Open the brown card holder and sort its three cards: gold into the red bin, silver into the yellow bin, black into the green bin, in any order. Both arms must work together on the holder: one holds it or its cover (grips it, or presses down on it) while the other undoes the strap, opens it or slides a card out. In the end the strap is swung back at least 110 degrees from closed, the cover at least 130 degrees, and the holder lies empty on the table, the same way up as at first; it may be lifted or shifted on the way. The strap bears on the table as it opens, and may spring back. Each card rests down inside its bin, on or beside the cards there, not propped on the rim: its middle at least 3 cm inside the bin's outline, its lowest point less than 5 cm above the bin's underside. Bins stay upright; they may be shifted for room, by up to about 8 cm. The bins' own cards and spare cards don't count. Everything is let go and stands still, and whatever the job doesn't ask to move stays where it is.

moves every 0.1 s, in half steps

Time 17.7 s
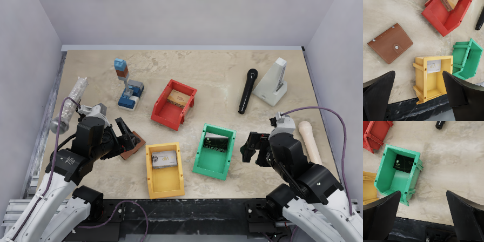C561 R564700334481560578597523506086 L460703339531567568585449511086

L502530494490506501460
L507560488480512503460
L507562488480512503460
L511568489478518503460
L516564495482520501460
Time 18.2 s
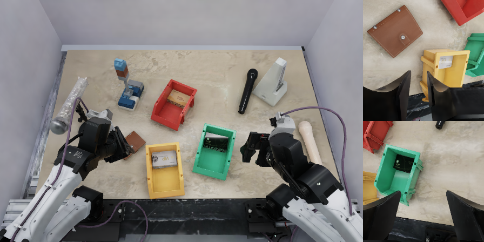C561 R564700334481560578597523506086 L460715336531578554587454516015

L516546501488518499474
L522548505490520497500
L527546511494522496500
L533552516494526494500
L537556518494528494500
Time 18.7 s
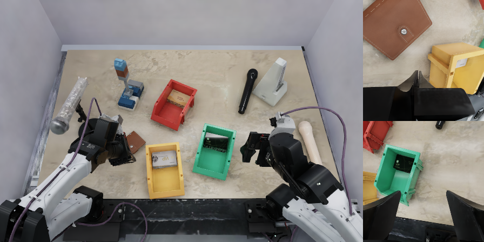C561 R564700334481560578597523506086 L462726334534585540589457514000

L547538520502522492500
L559522525508516492500
L563504527513516491500
L561494529512514493500
L554488533510514495500
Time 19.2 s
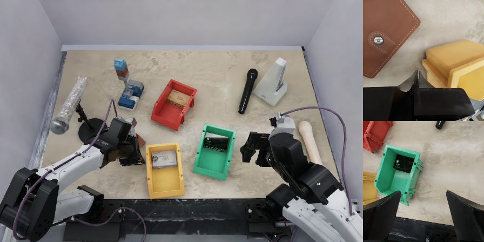C561 R564700334481560578597523506086 L470735334540586531590457505000

L556482537510516495500
L558476543512518493500
L558474543512520493500
L560474539512522493500
L562472537515524491500
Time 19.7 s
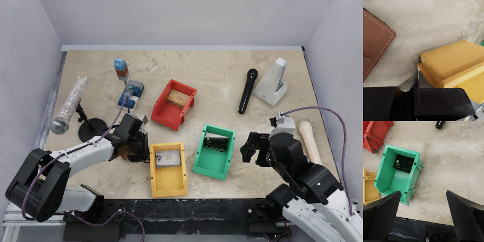C561 R564700334481560578597523506086 L477736337541587526591458497000

L554472533515520491500
L545474528513518491500
L519466521511518491500
L499458514511520491500
L472436505506530496500
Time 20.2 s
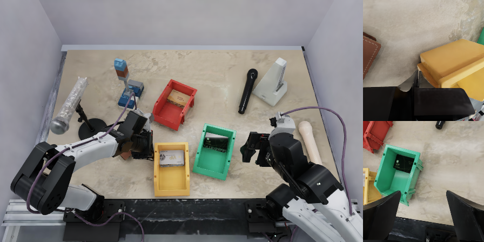C561 R564700334481560578597523506086 L479735339544586524590457488000

L446414495504540504500
L458424496504536504500
L477450487502530502500
L491482476496522502500
L499490478496516500500
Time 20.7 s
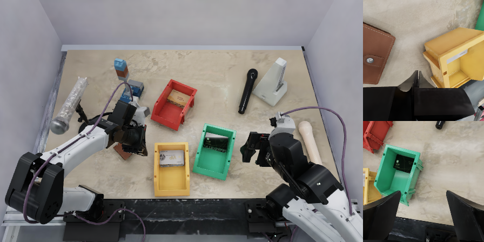C561 R564700334481560578597523506086 L473726339545587520589460477000

L503488490498510498500
L506484496500508496500
L506484502502506496500
L506486506504504496500
L504490506
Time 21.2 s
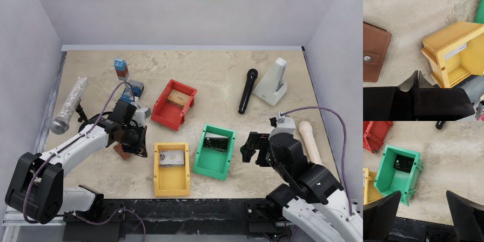C561 R564700334481560578597523506086 L473725338546587517587459473000

L502494504
L502496504
L500496504
hold
hold
hold
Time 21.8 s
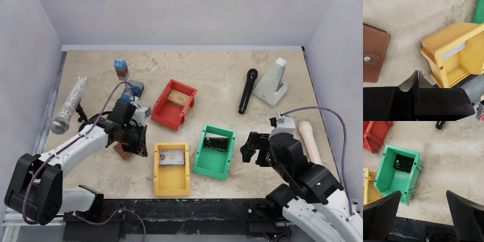C561 R564700334481560578597523506086 L473724338547587517587459472000

hold
hold
R472492501502494496460 L483502517502508504540
R446484503504490492460 L466504532503516510540
R398468507509482486460 L433510559509534520540
R367444519515484485460 L410522571508550530532
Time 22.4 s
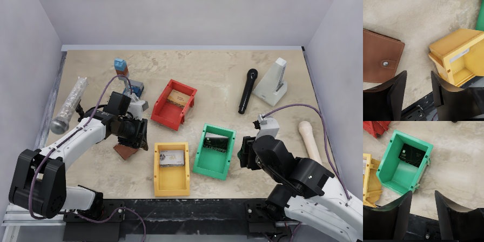C561 R554702331476565572597513520035 L467723346544588520587464466048

R346420534525488487460 L394528575510564537528
R336410542530490494473 L388530574510572539516
R334416541532488496495 L403528555508568536500
R330424535530484498500 L416526540506558532500
R326436531530480496500 L445524511501542524500
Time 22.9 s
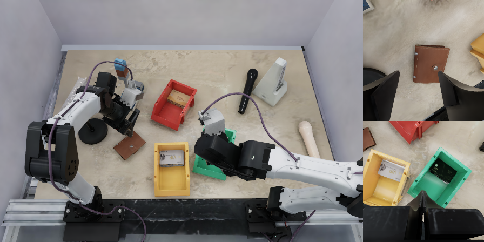C561 R522696335473564572592496538000 L450725362535592515576482437069

R322444529528476493500 L466522496495526518500
R324468527529472489500 L481520487493516512500
R328484525527470487500 L487518485491508510500
R337512522527468485500 L489518487492506508500
R341532520527468485500 L491518487492502508500
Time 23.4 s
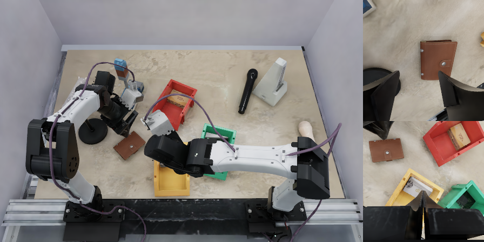C561 R491700338467561572581479555000 L448726362532594513570485430069

R345554516525466487500 L493516490492502506500
R347564514525466487500 L494510492496500504500
R343568514523464489500 L498504494
R337566510520462491500
R355548506518466497500
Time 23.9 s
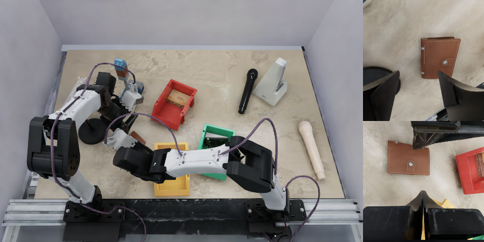C561 R469720341463560571565462566000 L447727362530595511570485430069

R378532504516470499500
R416498500512480505500
R440474499509488511500
R460462498507494512500
R468462496505496512500
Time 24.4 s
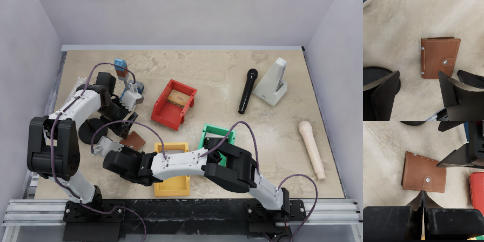C561 R457729342458559569554455572000 L447727362530595511570485430069

R470464496503498512500
R470466496503498512500
R474470497503498512500
R484480497502500508500
R496492500
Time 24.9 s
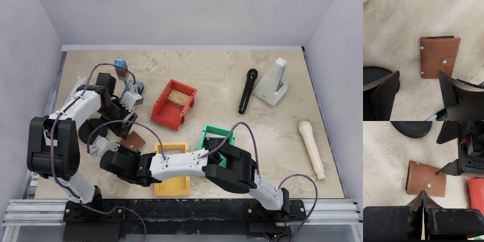C561 R453725341454556569555457572000 L447727361530595510570485430069

R500496502
R502498502
R504500502
R504500502
R504500502
R504500502
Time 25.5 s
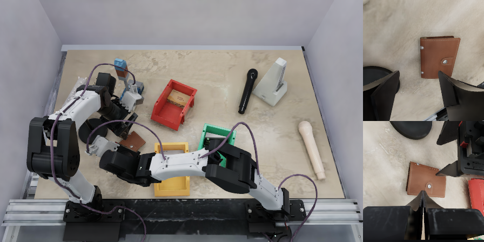C561 R453724341453556569555457572000 L447727361530595510570485430069

R504500502
R504500502
R504500502
R504500502
R494516498 L494508506
R482530491 L485516511
R482542493 L487524509
R488558493 L490532505
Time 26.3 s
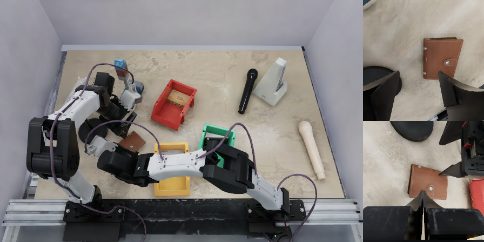C561 R451725341453555569555458572000 L446727362530595512571486431069

R494566494 L494544502
R494562496 L496552500
R496552496 L498554500
R500546496 L500552500
R502538496 L504540498
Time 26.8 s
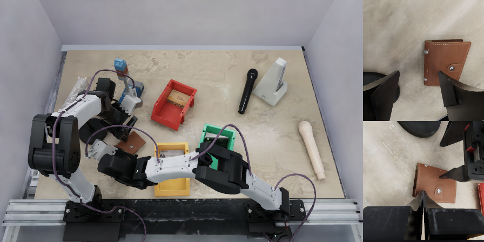C561 R450732341453556569555457572000 L446734361530595512571486431069

R506534496 L510532495
R508536494 L515522489
R510538495 L517516485
R510538495 L521512481
R512538495 L521510477
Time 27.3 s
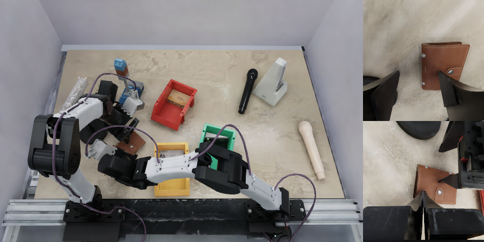C561 R449732341453555569556458571000 L448735361531594513571487431069

R512534495 L519506475494500502500
R510528495 L517504475494500502500
R510528495496498494500 L515500475494500504500
R510528493496498492500 L513494477496500504500
R513512491496498492500 L513488477502498508500
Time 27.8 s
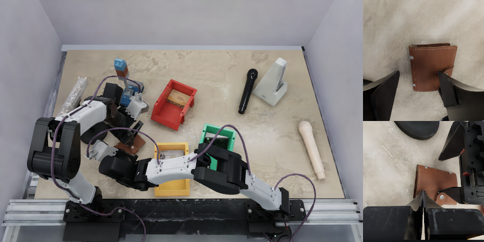C561 R449732341452552571558458570000 L451735358531594512570486430069

R515496489496498492500 L513484475503498512500
R532480468496494492500 L515486473505498514500
R549464446498492494500 L513490475505498514500
R564448427500490494500 L511496473507496516500
R564432421502488498500 L511496475509496516500
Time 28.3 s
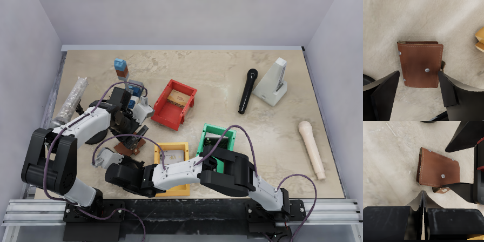C561 R458735333454557568552455573000 L455732352525595517570494429069

R558402423507490512500 L511498483507496512500
R554362431511492529500 L509500490506494508500
R564332465510500535500 L502504498504494506500
R570320498508506534500 L498506500502494506500
R586320537503514528500 L498504504502496506500
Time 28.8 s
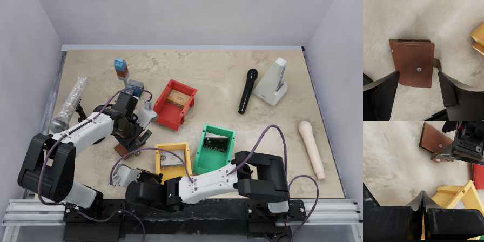C561 R474722320447555565547455576000 L457732350522596519571498430069

R603330555501516518500 L496502506
R623350566499518512500 L496498504522494507500
R637370567498518508500 L494494502539490512500
R647400562497516510500 L494490498555486513500
R653418560497516516500 L494482508565482513500
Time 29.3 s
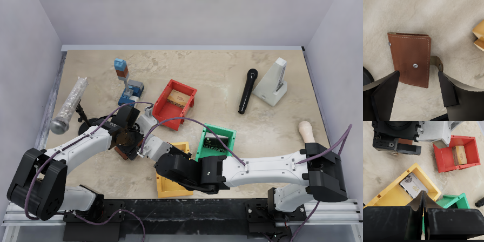C561 R497700332452552570559460570000 L457732346517592534572512431069

R657438562499516522500 L493482518569478514500
R657444564501514528500 L491482522569476514500
R651444564504514532500 L491482526554478511500
R647444564506512534500 L490482532536480506500
R641444561508508534500 L490480534522482501500
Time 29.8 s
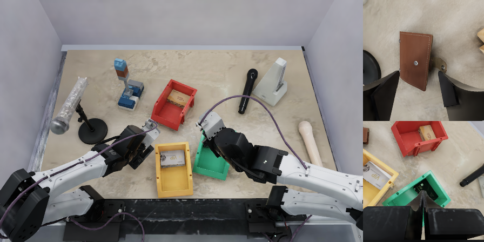C561 R531695346458547578577474558000 L457731345510579560574535442069

R639448559508506532500 L493486526514488501500
R633450553508502530500 L493492518510490503500
R626452549511496529500 L493494516508492502500
R618452544513490529500 L495496512506494502500
R610452544515486529500 L496500508
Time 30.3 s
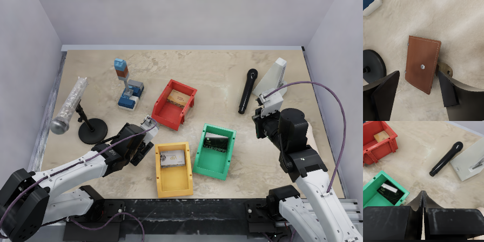C561 R568691360470539587593492536000 L456730348507576565576538447069

R602448545517482529500
R597440551521480527500
R548430539527474515500
R507412526536472502500
R473402515541470490500
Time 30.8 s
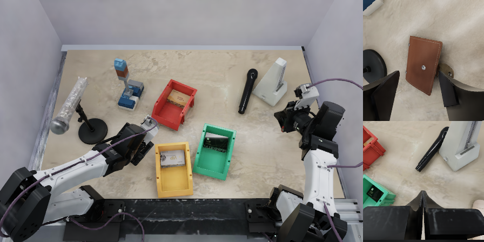C561 R586696366465539585594514532000 L456730348506575565576539448069

R477400511541476486500
R487412511535484486500
R491420512531486486500
R495432510527490487500
R498458506518494491500
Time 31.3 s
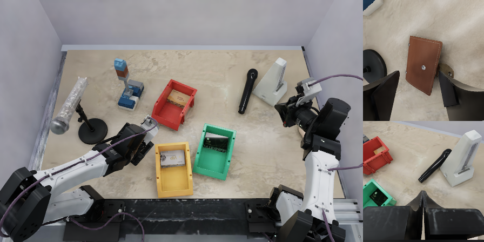C561 R583685368459528587591504541000 L456730348506576565576539448069

R500486502506498496500
R504504500
R504510500
R504510500
R504508500
R504508500
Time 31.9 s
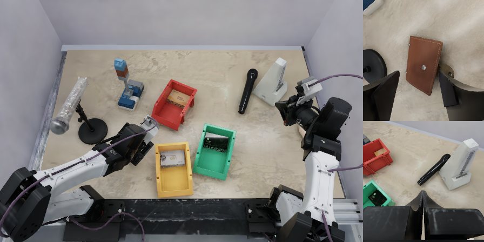C561 R583684368458526587590501543000 L456730348506576565576539448069

R502508498
R502506498
R502504498
R502504498
hold
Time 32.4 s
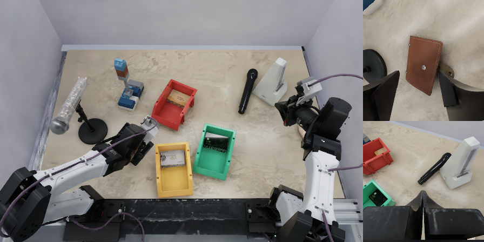C561 R583684368458527587590502543000 L456730348506576565576539448069

hold
hold
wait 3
L504500494
L508498492500496500500
L502504496
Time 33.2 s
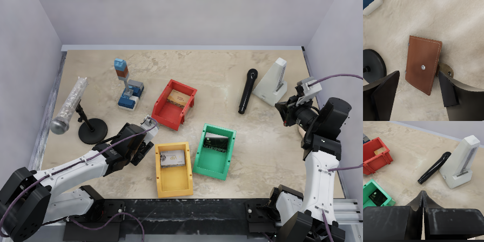C561 R583685368459528587591503542000 L456730348506576565576538448069

L496508504
L487504511
L485504515
L487496515
L493494514
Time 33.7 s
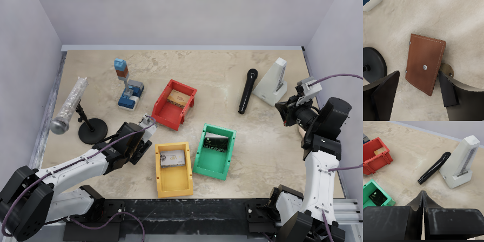C561 R583685368459528587591503542000 L454731349504577564578538450069

L495484512
L495474514
L491462518
L487448523
L482442529506502498500
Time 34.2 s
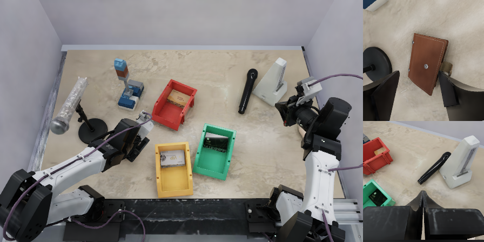C561 R583684368459528587591503542000 L452728351504577564578538450069

L478444533
L474454537496506504500
L472462539488510505500
L468474546476512507500
L465490548468516506500
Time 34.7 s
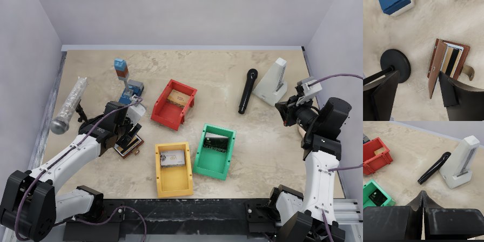C561 R583684368459528587591503542000 L444721360501580560578536449069

L464510546460516506500
L466522542458518506500
L474534533460518506500
L479542527460518504500
L485548517466516502500
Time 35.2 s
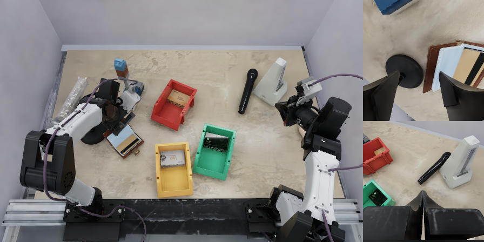C561 R583684368459528587591503542000 L437727369500593537574525438069

L489552513470512502500
L500512500478510499500
L513470491486508497500
L536446472493506486500
L555446451493506478500
